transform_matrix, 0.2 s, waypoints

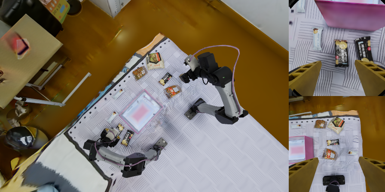R 273 -280 321, 49 -2 -87, -3 -100 1, 94. L 328 370 103, 11 -40 -91, -98 -19 -4, 80. Camera 281 84 1085, 9 -8 -99, -70 -71 0
right matrix: 0.869 -0.031 0.494 0.273 -0.023 -1.000 -0.021 -0.280 0.494 0.007 -0.869 0.321; gripper: 0.094
left matrix: 0.156 -0.981 0.114 0.328 -0.897 -0.189 -0.400 0.370 0.414 -0.040 -0.910 0.103; gripper: 0.080

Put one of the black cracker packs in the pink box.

left matrix: 0.175 -0.982 0.076 0.319 -0.879 -0.190 -0.437 0.364 0.443 0.010 -0.896 0.093; gripper: 0.078
